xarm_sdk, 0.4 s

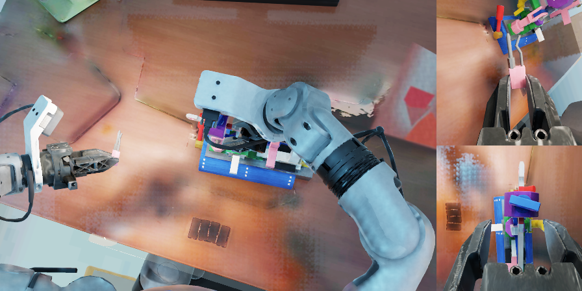R 307 40 185, -1 50 -87, 100 0 -1, 53. L 219 214 125, 45 -78 -43, -32 -59 74, 16. Camera 97 3 961, 22 6 -97, 26 -96 0
right.set_servo_cartesian([306.6, 39.7, 185.0, -179.6, -30.0, 90.1])
right.set_gripper_position(536)
left.set_servo_cartesian([218.7, 214.1, 124.9, 120.0, -31.3, 13.4])
left.set_gripper_position(158)

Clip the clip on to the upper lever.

right.set_servo_cartesian([311.3, 41.0, 190.0, -181.4, -30.1, 90.8])
right.set_gripper_position(545)
left.set_servo_cartesian([225.9, 190.1, 135.7, 108.4, -23.2, 19.5])
left.set_gripper_position(0)
